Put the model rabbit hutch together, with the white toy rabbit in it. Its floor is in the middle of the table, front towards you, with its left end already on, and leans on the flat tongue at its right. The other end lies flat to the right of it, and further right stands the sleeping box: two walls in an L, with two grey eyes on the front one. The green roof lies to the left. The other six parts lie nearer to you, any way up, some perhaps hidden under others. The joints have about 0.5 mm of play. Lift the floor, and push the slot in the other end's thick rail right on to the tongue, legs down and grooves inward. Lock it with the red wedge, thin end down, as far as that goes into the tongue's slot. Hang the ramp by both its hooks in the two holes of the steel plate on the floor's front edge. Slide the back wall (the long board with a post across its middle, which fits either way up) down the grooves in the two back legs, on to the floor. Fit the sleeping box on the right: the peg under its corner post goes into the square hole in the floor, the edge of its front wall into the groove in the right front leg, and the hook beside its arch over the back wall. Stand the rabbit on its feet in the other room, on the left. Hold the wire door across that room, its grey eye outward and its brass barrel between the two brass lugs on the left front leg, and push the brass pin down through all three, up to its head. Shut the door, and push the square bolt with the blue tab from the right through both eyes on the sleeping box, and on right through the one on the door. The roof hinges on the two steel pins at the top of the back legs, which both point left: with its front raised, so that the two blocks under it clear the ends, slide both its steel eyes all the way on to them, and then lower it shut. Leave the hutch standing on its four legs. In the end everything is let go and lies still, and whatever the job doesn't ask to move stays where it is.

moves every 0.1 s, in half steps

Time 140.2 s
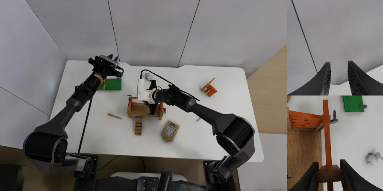C565 R500702342455584531505468595026 L466665380540522589590509457022

R500502502490500502490
R500502502492500500490
R500500502494500500490
hold
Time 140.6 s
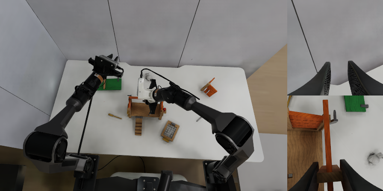C565 R500702342455584528505471595026 L466665380540522589590509457022

hold
hold
hold
hold
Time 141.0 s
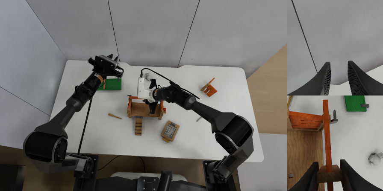C565 R500702342455585527506472596026 L466665380540522589590509457022

hold
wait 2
R500500498504498500490
R500498498510496500490
R502498500508496502490
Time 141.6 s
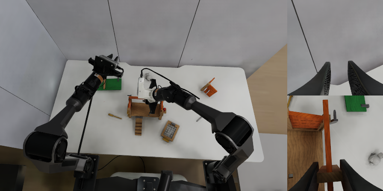C565 R500702342454584528505471596026 L466665380540522589590509457022

R502498502506498502490
R504500502
R504500502504500504490
R504502502504500506490
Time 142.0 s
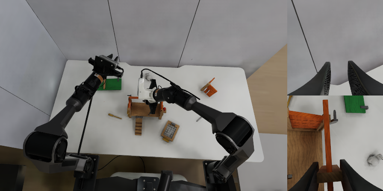C565 R500702342453584529504470595026 L466665380540522589590509457022

R504502502502500506490
R502500498
R500500496502502502490
R500498496502504502490
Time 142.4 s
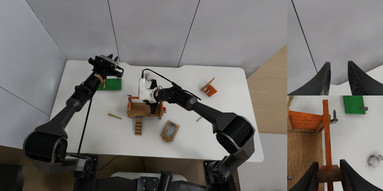C565 R501702342452583529505470595026 L466665380540522589590509457022

R502498496502506502490
R502500498500504502490
R504500502498502500490
R504500504496500500490
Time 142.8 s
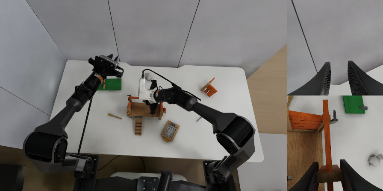C565 R500702342452583529507470595026 L466665380540522589590509457022

R504500504494500502490
R502500502492500502490
R502500502494500502490
hold
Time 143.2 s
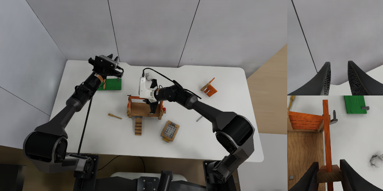C565 R501702343450583526507473596026 L466665380540522589590509457022

hold
hold
hold
R500502504490500498490
R498502508484498499490
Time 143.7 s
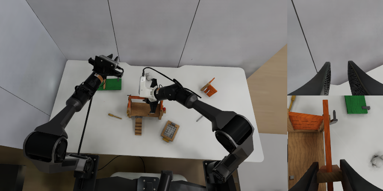C565 R500702343450583525507475597026 L466665380540522589590509457022

R498504508478498499490
R500506508476498501490
R502508504476500501490
R502504504478500501490
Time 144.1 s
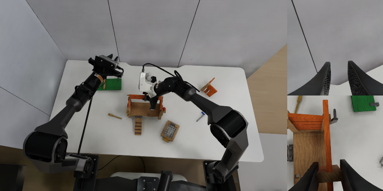C565 R500703345450586512506490599026 L466665380540522589590509457022

R502504506480500501490
R502504506480500501490
R502500504488500501490
R502496500
